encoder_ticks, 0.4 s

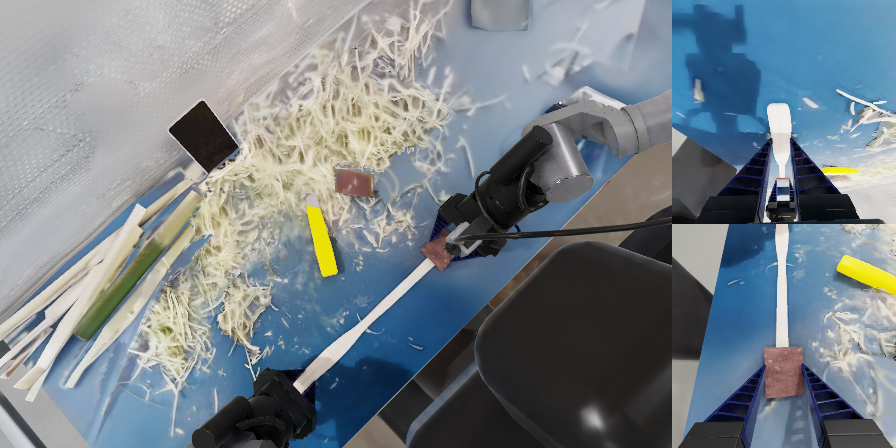R joints -17 -81 46 -137 -76 42 -131, 188 -128 14, 1 62 -78, 100 0 1, 51. L joints 11 67 -4 -134 78 73 -34, 192 219 12, 0 -38 -92, 100 0 0, 26. Camera 231 95 979, 13 -11 -98, -69 -72 -1
1851,1127,2567,490,1181,2523,558,51,2177,2810,2002,522,2936,2876,1659,26

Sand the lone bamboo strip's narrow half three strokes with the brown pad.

1861,1101,2563,502,1150,2509,524,11,2177,2810,2002,522,2936,2876,1659,0
